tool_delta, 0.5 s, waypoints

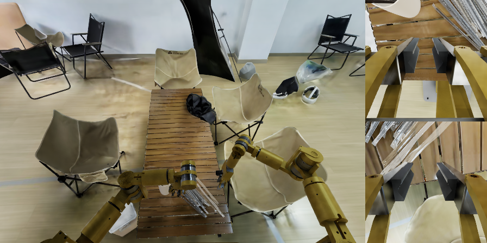R 250 1117 548, -10 99 1, 14 0 99, 35. L -21 1065 463, -15 98 10, 99 16 -3, 20. Camera 1252, 1 71 70, 100 -2 0

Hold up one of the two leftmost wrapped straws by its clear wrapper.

R500500500500500500501 L559543638488491409501
